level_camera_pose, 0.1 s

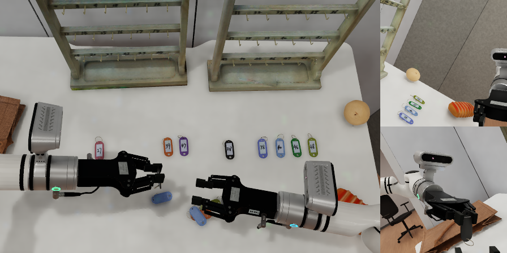R 48 656 126, -98 9 19, 21 45 87, 36. L -32 638 156, 96 28 8, 21 -48 -85, 21. Camera 866, 4 93 36, 100 -4 0
R512664281402509519521545587036 L492660289596528508521452415021

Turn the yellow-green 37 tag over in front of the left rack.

R515666281403514519524541588036 L489662291594533508522460411016
